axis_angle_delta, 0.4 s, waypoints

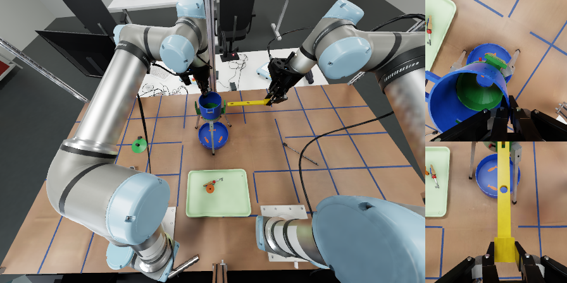R 592 -275 352, -1 26 -97, 100 1 0, 30. L 644 35 359, 1 0 -100, 87 50 0, 5. Camera 182 -19 813, 41 4 -91, -2 -100 -5

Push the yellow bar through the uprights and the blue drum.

right position: 0.4 1.1 -0.1; rotation: -0.34 0.16 0.93 0.4; gripper: 0.0
left position: -0.1 0.1 -0.1; rotation: 0.23 0.53 -0.82 0.1; gripper: 0.0
